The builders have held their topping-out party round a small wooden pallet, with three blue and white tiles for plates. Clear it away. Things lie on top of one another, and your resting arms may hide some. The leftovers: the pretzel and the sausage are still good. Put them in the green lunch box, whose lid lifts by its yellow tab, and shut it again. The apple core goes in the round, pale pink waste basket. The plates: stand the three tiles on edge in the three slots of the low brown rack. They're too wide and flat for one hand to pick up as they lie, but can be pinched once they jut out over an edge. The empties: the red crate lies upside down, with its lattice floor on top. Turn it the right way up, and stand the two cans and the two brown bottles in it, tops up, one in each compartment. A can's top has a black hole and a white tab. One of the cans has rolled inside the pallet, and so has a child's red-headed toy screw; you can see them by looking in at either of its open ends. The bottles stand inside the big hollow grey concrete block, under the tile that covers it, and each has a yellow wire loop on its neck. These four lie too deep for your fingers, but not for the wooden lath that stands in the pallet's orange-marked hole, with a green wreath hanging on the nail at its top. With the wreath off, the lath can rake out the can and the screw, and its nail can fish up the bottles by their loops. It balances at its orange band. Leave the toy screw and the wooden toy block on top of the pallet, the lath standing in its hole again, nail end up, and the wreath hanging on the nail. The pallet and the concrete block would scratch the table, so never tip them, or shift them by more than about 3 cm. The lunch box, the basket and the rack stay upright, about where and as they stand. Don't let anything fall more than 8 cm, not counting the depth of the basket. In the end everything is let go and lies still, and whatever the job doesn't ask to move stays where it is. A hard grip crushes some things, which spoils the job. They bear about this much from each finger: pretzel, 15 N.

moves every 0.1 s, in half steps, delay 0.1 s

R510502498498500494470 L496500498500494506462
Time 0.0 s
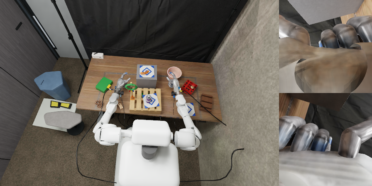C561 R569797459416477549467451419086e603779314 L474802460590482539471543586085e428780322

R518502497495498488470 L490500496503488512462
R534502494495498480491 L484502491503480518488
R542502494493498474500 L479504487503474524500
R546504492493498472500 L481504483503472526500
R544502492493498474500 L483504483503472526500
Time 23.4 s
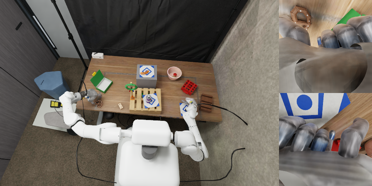C561 R614836411451578538413458476051e607779285 L394829412495600504557499582076e394741328

R498516498
R500514498
R498516498
R498518498
R498518498
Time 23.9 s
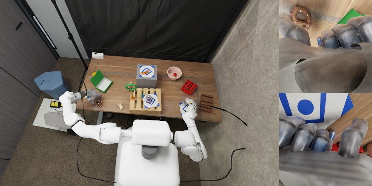C561 R614839411451578538413457476051e606780285 L394829412495600504557499582076e394741328

R500512498
R500506498
R500504498
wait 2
R499502486
R499502474
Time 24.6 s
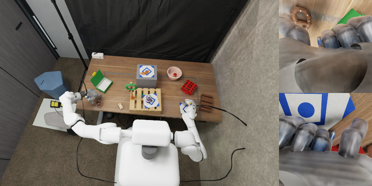C561 R614840411451578538413458476051e605780282 L394829413495600504557499582076e394741328

R500502454
R501502440
R501504434
R501504432
R499504444
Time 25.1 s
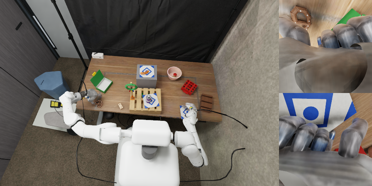C561 R614840396451578539413458476051e604778272 L394829413495600504557499582076e394741328

R500504456
R499482484
R498458504
R500440502512498507500
R504434490525494515500
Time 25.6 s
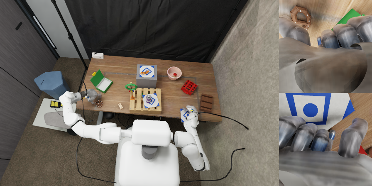C561 R613833394449576540414456474051e603775263 L394829413495600504557499582076e394741328

R514466457527496519500
R521484443529496519500
R521500435529496521500
R525502435529498519500
R523502435527498519500
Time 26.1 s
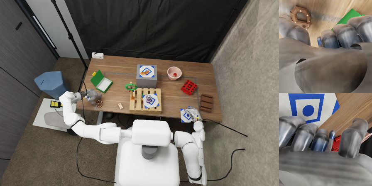C561 R614826382432548556427450454051e592770246 L394829413495600504557499582076e394741328

R521504435527496521500
R519502435527496523500
R521504431525500523500
R521500429521502525500
R523496427517504529500
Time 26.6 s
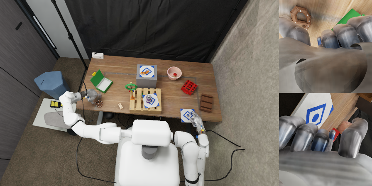C561 R616824367424520562438449441051e587768240 L394829413495600504557499582076e394741328

R516498451509504518500
R516498451501508518500
R517484443501510528500
R514492449499506520500
R516490451493508520500
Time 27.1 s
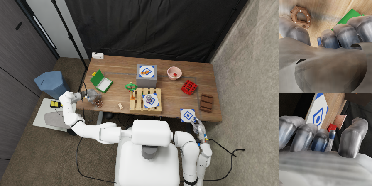C561 R621822353427500568446438443051e584763235 L394829413495600504557499582076e394741328

R521480443487514527500
R521478439481516527500
R519478443479514525500
R516480453479514525500e506428454
R516484457477516525500e508428460
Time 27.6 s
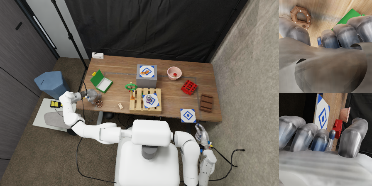C561 R627817341438495578456420460051e582752226 L394829412495600504557499582076e394741328

R506494468477514525500
R507498476479514525500
R502508490481514527500
R498518500481516525500
R489536523485516525500
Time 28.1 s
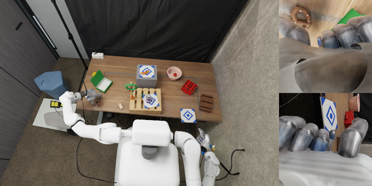C561 R629820335452497588473405482051e583743221 L394829412495600504557499582076e394741328

R482548539487514523500
R480536539493510516500
R478534543495508514500
R480546547495510516500
R478546551495510516500
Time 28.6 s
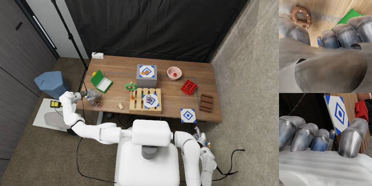C561 R626832343463498593488401493051e584749224 L394829412495600504557499582076e394741328

R484532537496508510500
R485524531498506508500
R487526527498506508500
R489526527498504508500
R491520522498504508500
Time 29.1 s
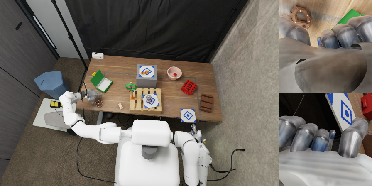C561 R623839350469499595495400497051e584757230 L394829412495600504557499582076e394741328

R493516518498504506500
R493512516
R493510514498502504500
R495510512
R495510512500502504500
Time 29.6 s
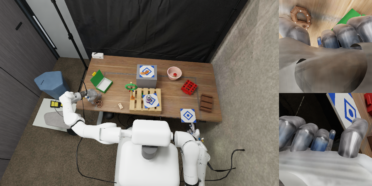C561 R622843354472499596499400499051e584761233 L394829412495600504557499582077e394741328

R495510512498504504500
R496506510
R496500508
R498496506
R498498504
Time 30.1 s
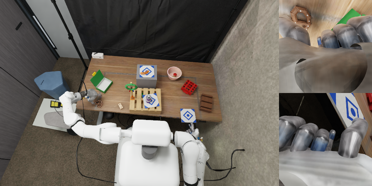C561 R621844355474500596501400500051e583763234 L394829412495600504557499582077e394741328

R498498504
R498498504
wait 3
R496498510500502500488
R493498518500504500488
R491498526
R495498526502502500500
R499498524
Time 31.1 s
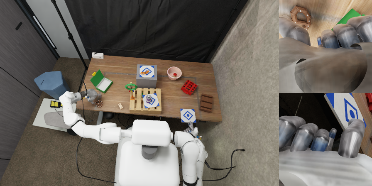C561 R620844360476500597501400500038e582765236 L394829412495600504557499582077e394741328

R499498518
R501500516
R501500516
R501500516
R499502512500502500500
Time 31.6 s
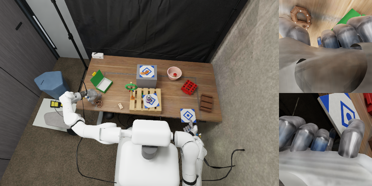C561 R620844364476499597501400499038e582767238 L394829412495600504557499582077e394741328

R500502506
hold
hold
hold
R502500498500500500462
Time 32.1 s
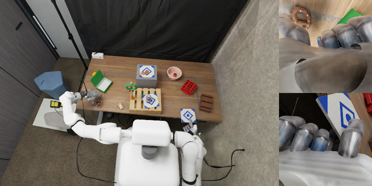C561 R620844364476499597501400499038e582768239 L394829412495600504557499582077e394741328

R502500498500500500462
hold
hold
hold
hold
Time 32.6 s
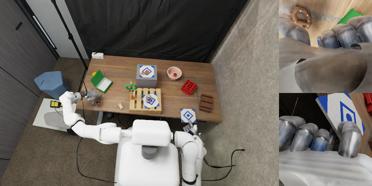C561 R620844364477499597501400499004e583767238 L394829412495600504557499582077e394741328

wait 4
R500488492
R499476484
R510462494502492490499
R520454507501482480499
R529452529503476474499
R532460541505472472499
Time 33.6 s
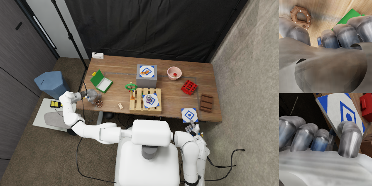C561 R623836364467502594490401498004e588764237 L394829412495600504557499582077e394741328

R532464545507472472499
R536466544505474470499
R534468544505474470499
R532466545505472472499
R532468545505474472499
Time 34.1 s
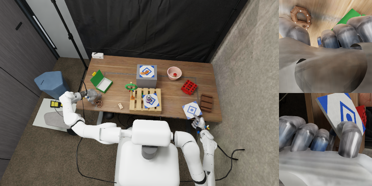C561 R632827376443511582464408487004e605760244 L394829412495600504557499582077e394741328

R534466544505474470499
R532466543503474470499
R532466543503474470499
R530466543503476470499
R528466543503476470499
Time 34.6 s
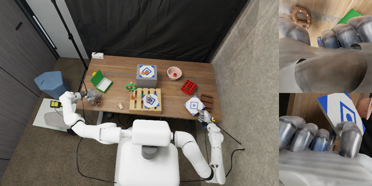C561 R639819385432525569446419476004e617755251 L394829412495600504557499582077e394741328

R526464543501476470499
R528464543500476468499
R526464543500478468499
R524464541500478468499
R522464541500478468499
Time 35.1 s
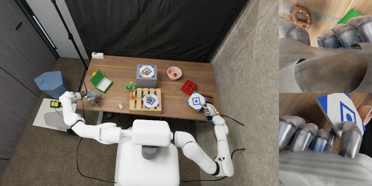C561 R645810396428547551432438461004e628748262 L394829412495600504557499582077e394741328

R524464541500478466499
R522464541500478466499
R520464541500478468499
R520466539500480468499
R522464539500480466499
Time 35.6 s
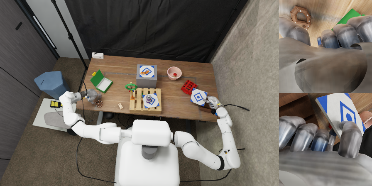C561 R650802406437568538425460447004e635739272 L394829412495600504557499582077e394741328

R520464539500478466499
R522464539500478466499
R522468539498480466499
R522466539498480468499
R522470537498480468499
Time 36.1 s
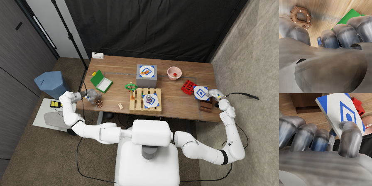C561 R654794416454585525428481433004e639732282 L394829412495600504557499582077e394741328

R526478531496480466499e506488538
R525488525494478468499e504492538
R523490527495478470499
R529498523492480468499
R529504517490480468499
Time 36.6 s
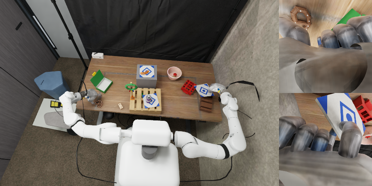C561 R660792421477596513440496420004e640727292 L394829412495600504557499582077e394741328

R531512511488478469499e500484540
R533514510488478469499e500490540
R533518510489480471499
R531518511489480471499
R528516509489482473499
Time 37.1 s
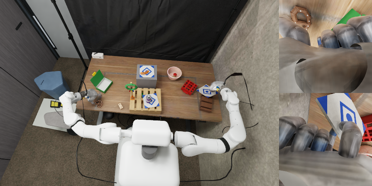C561 R668797423503600499457501410004e640724301 L394829412495600504557499582077e394741328

R522512509491484478499
R516508509493486482499
R508506506496494492499e496538510
R504504506498496494499e494542508
R508500510500494492499
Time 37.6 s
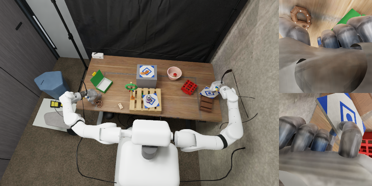C561 R671801423516599493465499406004e639728305 L394829412495600504557499582077e394741328

R511496512499492488499
R510502510497492488499
R508508508496490490499e491534518
R504504506498494494499e493532512
R496494510
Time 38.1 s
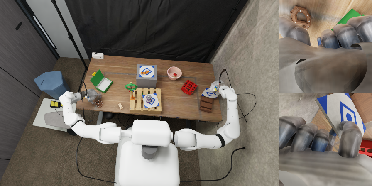C561 R673803424525596491472498404004e638733308 L394829412495600504557499582077e394741328

R500488508
R500496504
R500498504
hold
hold
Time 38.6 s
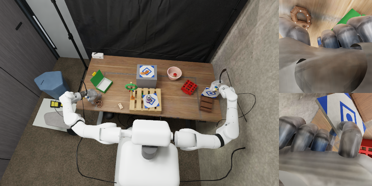C561 R673801424525596492472500404004e638734308 L394829412495600504557499582077e394741328

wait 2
R502506500502502500499
R502512498506504498499
R500512496
R498514496e492532496
R500512500e490538502
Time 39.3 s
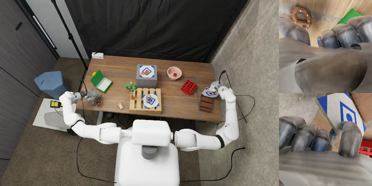C561 R674804424527596494470502405004e638736306 L394829412495600504557499582077e394741328

R496510502
R502506502
R502512500
R500516500
R500516500e492522504
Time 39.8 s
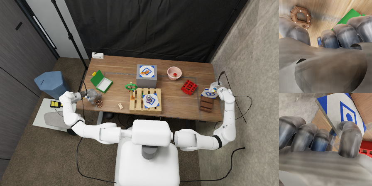C561 R674807424527596494470502405004e636741307 L394829412495600504557499582077e394741328

R500516500e492522504
R498514500
R502508500
R500510500
R498512500
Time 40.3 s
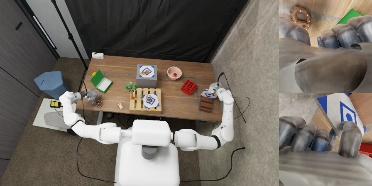C561 R674810424526596494470502405004e635744307 L394829412495600504557499582077e394741328

R498516500
R500514500
R500508500
R502502500
hold
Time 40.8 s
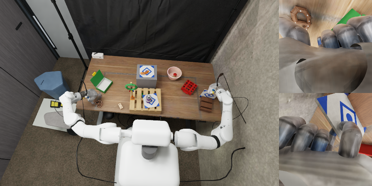C561 R674812425526596494470502405004e635744308 L394829412495600504557499582077e394741328

hold
R500500498500502500529
R500500498500502500529
R498500500500500500516
hold
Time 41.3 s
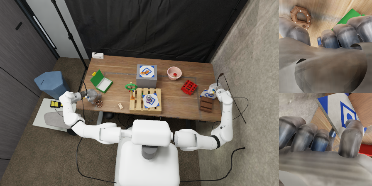C561 R674812424526596494469503405028e635745307 L394829412495600504557499582077e394741328

hold
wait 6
L500506500
L500514498
L500526498
L500532498
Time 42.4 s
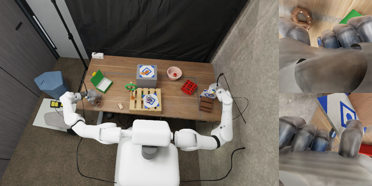C561 R674812425526596494469503405028e635745307 L394833412495600504557500582077e395742329

L500524500
L500518502
L500516502
L502516502
L500516502
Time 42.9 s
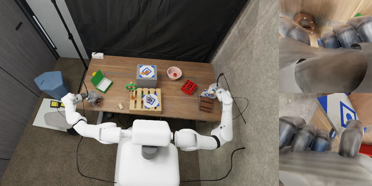C561 R674812425526596494469503405028e635745307 L394838412495600504557500582077e397744331

L500514502
L500514502
L500510502
L500504502
hold
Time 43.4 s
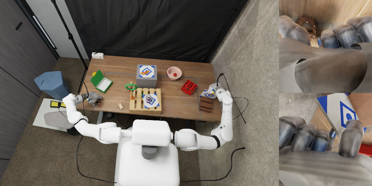C561 R674812425526596494469503405028e635745307 L394840412495600504557500582077e398745332

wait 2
L498502500
L498502502
L500502502
L502502502
hold
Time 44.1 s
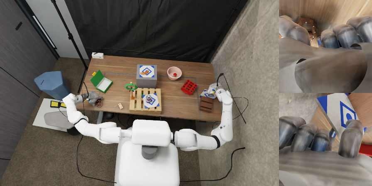C561 R674812425526596494469503405028e635745307 L394841412495600504557499582077e398745333

L500504500
hold
L500500500
hold
L500498498
